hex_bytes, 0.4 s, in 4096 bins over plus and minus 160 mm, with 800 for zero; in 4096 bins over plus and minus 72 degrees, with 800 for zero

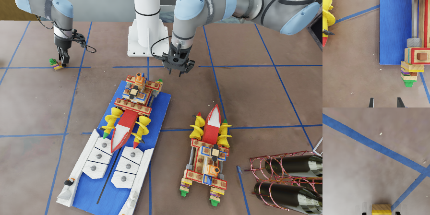R -533 680 590, -43 87 -25, 51 0 -86, 49. L 92 548 431, 0 100 0, -96 0 29, 43. Camera 705, 4 91 42, 100 -5 0

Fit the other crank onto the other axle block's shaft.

7FA7FD7F68008008006E4800800800800800800810
